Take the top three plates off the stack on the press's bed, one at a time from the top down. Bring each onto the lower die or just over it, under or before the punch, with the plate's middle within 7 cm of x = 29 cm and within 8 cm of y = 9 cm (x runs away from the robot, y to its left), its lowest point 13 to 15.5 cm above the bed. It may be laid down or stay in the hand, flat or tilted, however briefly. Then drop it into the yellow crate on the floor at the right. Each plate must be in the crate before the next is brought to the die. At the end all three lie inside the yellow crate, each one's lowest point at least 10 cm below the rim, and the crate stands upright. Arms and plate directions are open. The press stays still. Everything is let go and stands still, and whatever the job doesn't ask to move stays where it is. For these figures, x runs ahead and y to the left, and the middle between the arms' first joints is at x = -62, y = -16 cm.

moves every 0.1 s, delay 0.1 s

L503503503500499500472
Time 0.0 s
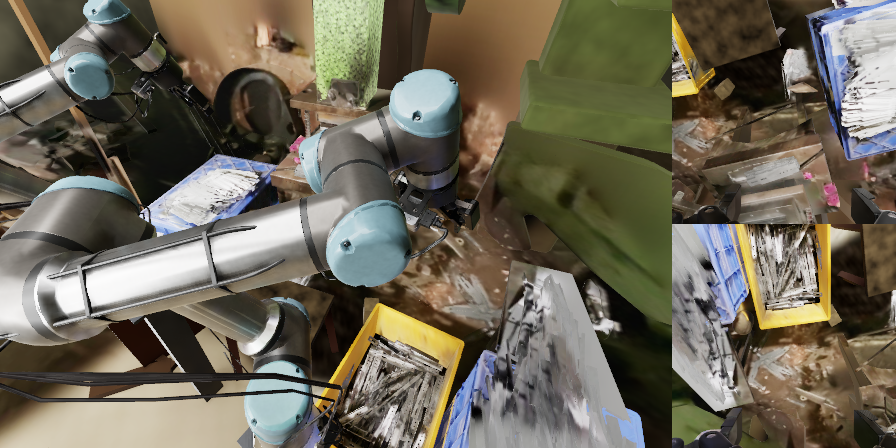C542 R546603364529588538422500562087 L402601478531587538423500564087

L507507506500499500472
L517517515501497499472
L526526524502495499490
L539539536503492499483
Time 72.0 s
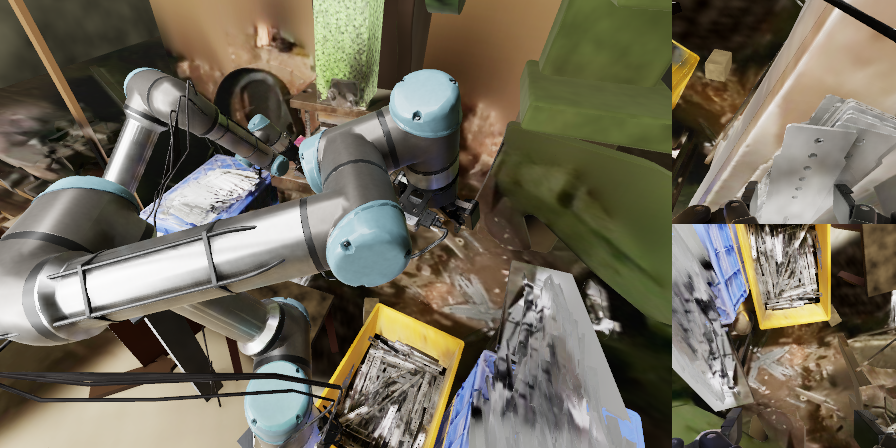C542 R546603364529588538422500562087 L474699547564576511486497599063

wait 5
L500500499
L500500498
hold
hold
hold
hold
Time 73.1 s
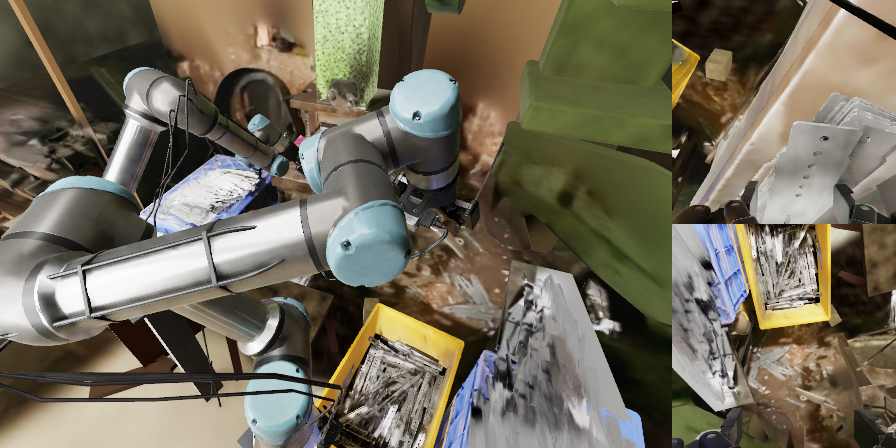C542 R546603364529588538422500562087 L474699546564576512485497599063

hold
L500500501500500500480
L500500501500500500480
L500500501500500500480
hold
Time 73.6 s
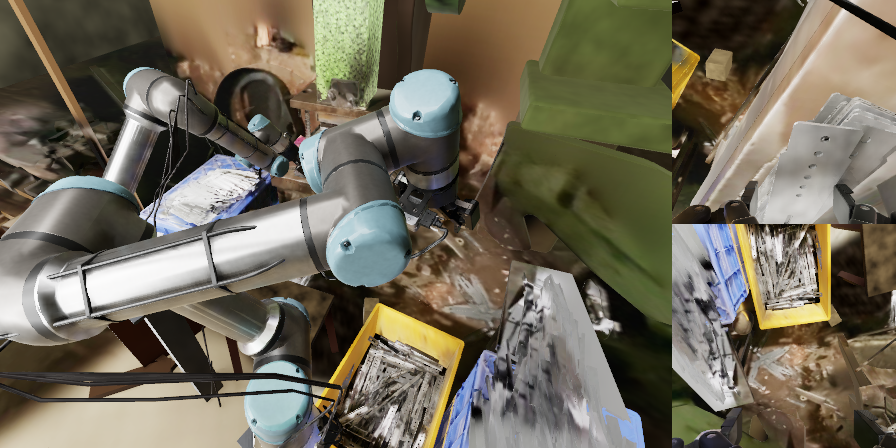C542 R546603364529588538422500562087 L474699546564576512485497599058

L500500500500500500491
L499501500499500500494
L499501500500500500494
L499501500500500500494
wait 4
L500499500
L500497500
L500494499
L500491499
L500489498
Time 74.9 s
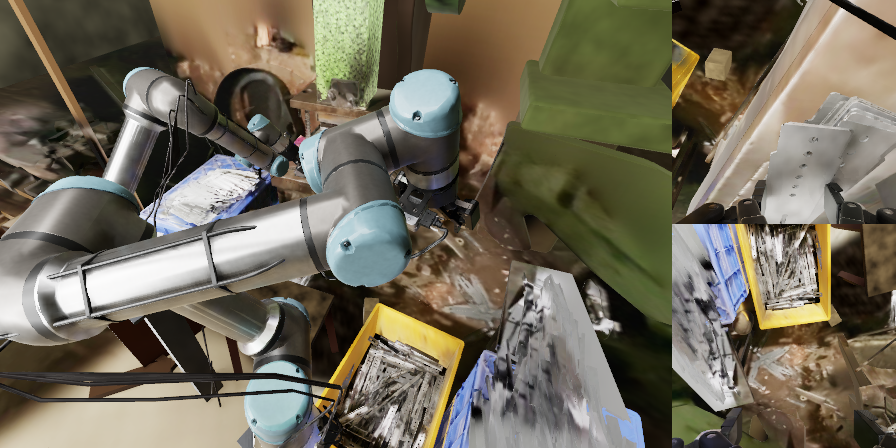C542 R546603364529588538422500562087 L474699546564576512485497599050

L500487497
L500489498
L500492498
L501494498
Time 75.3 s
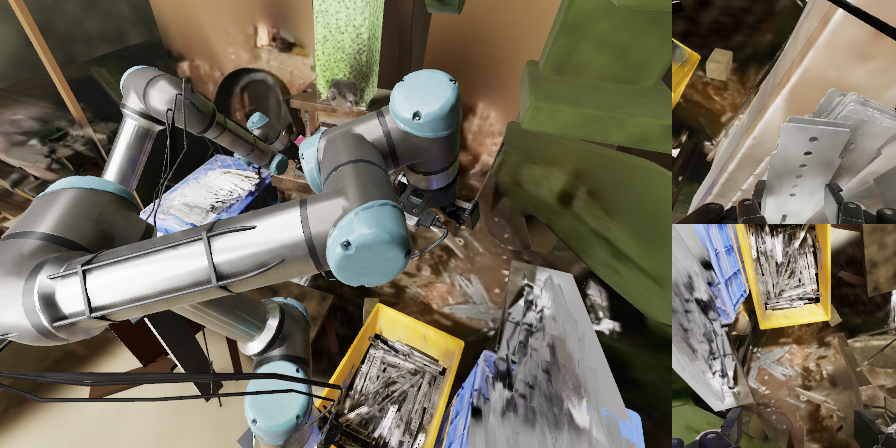C542 R546603364529588538422500562087 L474697546564576512485497599050

L501496499
L501496499
L501497499
L501497499
L501498500
